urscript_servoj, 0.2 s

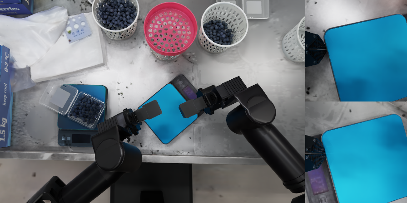R joints -25 -34 46 -90 40 10 81, 374 -158 47, -8 14 -99, 90 43 -2, 0. L joints -8 17 -47 -108 -53 75 -68, 318 69 38, 10 -19 -98, -90 -44 -1, 0. Camera 297 23 878, 11 -1 -99, 2 -100 2
servoj([-0.4352, -0.5908, 0.8067, -1.5788, 0.7003, 0.1740, 1.4099]) # right
rq_move(255) # right
servoj([-0.1402, 0.2906, -0.8264, -1.8836, -0.9293, 1.3110, -1.1857]) # left
rq_move(255) # left

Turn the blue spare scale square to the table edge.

servoj([-0.2953, -0.5991, 0.7682, -1.7463, 0.7366, 0.3836, 1.3881]) # right
servoj([-0.2647, 0.3327, -0.8288, -1.7765, -0.9076, 1.1355, -1.2970]) # left
